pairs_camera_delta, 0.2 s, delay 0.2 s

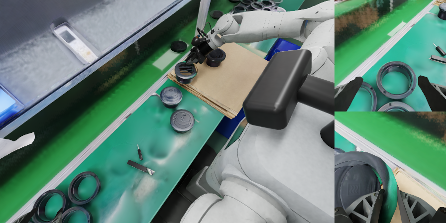R 102 -269 850, -64 36 68, 1 -88 48, 19. L -363 300 465, 1 -36 93, 100 1 0, 82. Camera 755, 0 -48 -87

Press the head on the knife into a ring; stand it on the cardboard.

R: position x=+87 y=-32 z=+47 rotation rx=+0.0 ry=-2.0 rz=-5.6 grip=-19 | L: position x=+0 y=+1 z=+0 rotation rx=+0.0 ry=+0.0 rz=-0.1 grip=+1
